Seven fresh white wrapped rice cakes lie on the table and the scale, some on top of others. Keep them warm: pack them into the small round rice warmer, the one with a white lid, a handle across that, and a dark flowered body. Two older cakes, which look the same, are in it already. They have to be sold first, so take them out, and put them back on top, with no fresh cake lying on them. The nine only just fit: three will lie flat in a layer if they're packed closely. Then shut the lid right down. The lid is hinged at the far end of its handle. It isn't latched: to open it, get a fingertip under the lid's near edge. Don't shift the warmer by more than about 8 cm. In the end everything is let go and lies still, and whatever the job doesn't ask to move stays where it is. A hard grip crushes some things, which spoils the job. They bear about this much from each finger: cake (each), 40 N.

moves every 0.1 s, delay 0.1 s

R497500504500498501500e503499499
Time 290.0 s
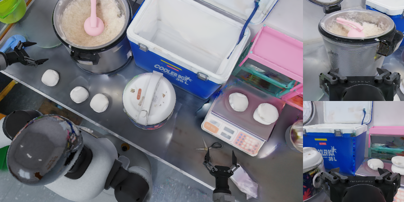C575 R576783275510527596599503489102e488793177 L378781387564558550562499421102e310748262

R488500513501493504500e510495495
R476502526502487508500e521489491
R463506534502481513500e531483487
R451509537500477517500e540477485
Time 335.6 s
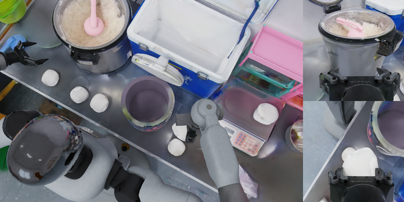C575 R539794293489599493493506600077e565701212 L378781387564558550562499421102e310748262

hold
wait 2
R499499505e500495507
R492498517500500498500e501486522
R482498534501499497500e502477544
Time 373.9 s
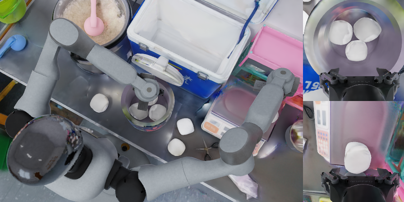C575 R642798318530595487538501592099e566701260 L499808347504596527402499521101e424703367

L501491500e499487495
L498502500e501492496
hold
hold
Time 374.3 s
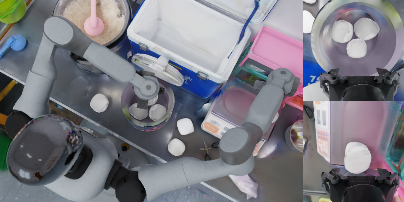C575 R642798318530595487538501592099e566701260 L499803347505596527402499521101e422697366

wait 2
L490499505501502501500e492493500
L462497517502508505500e471476500
L427494523500513509500e444458497
L401495515496515512500e425451490
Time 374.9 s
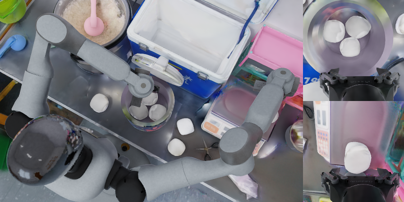C575 R642798318530595487538501592099e566701260 L489802351503596527404495529101e414692366

L393498494491514511500e420456484
L406501476488511509500e429469481
L438501474490507506500e454483486
L474500486496503502500e481494493
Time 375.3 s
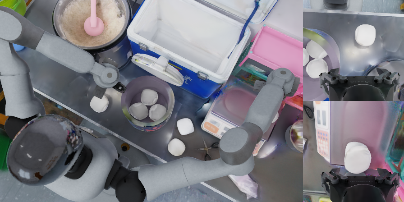C575 R642798318530595487538501592099e566701260 L452801349494599516412487546101e387677361

L494500497
hold
hold
hold
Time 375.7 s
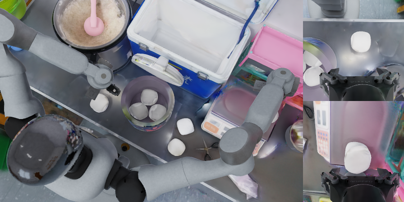C575 R642798318530595487538501592099e566701260 L448801347493599514413487548101e382677360

L495516502496499499500e496508505
L479552500488497498500e486526516
L457580489480496499500e478540523
L454568481482496501500e480535518
L474531488491497502500e490517508
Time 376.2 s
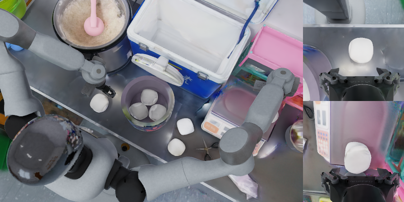C575 R642798318530595487538501592099e566701260 L438822345496600496412498547101e377685365

L495506497
hold
hold
hold
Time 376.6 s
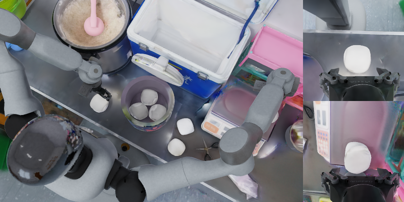C575 R642798318530595487538501592099e566701260 L434827343494599491411499546101e375689367

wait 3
L496513493
L493526486
L491521486
L495523493
L500531499
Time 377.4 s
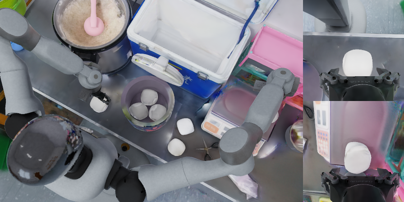C575 R642798318530595487538501592099e566701260 L433835340495599491411499546101e378693370

L497525499
L499509500500500500494
L500501501500500499494
L500500500500500499488
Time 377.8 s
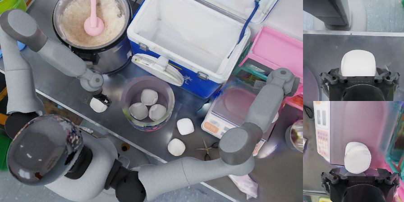C575 R642798318530595487538501592099e566701260 L433842339495599491411500546099e382698372

L499500500500500500488
L500500500500500500488
L500500500500500500488
L500500500500500500488
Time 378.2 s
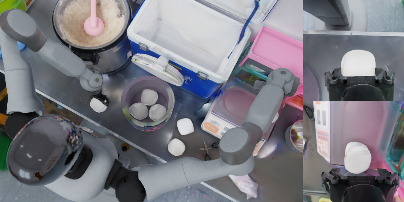C575 R642798318530595487538501592099e566701260 L433842339495599491411500546084e382698372

L500500500500500500488
L500500500500500500488
L500500500500500500488
L500500500500500500488
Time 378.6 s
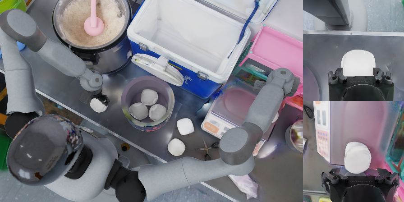C575 R642798318530595487538501592099e566701260 L433842339495599491411500546074e382698372

L500501500500500500488
L500501500500500500494
L500501500500500500494
L500480500500500500494
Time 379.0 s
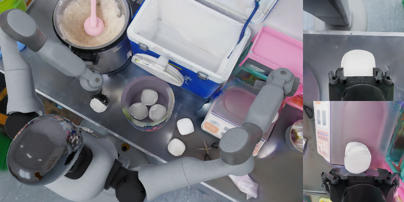C575 R642798318530595487538501592099e566701260 L433842339495599491411500546073e381697371

L500459500500500500504
L502447500
L502447499
L502448500
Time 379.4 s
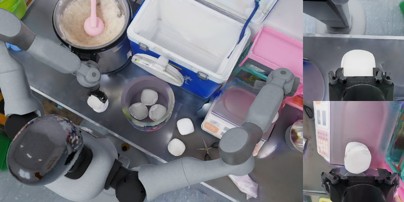C575 R642798318530595487538501592099e566701260 L432826339494599490411499545073e373688366

L502448501
L502448501
L502448501
L502448502
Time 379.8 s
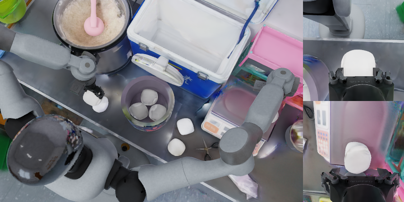C575 R642798318530595487538501592099e566701260 L432805339494599490411499545073e362678356

L502448502
L503469503
L504490504
hold
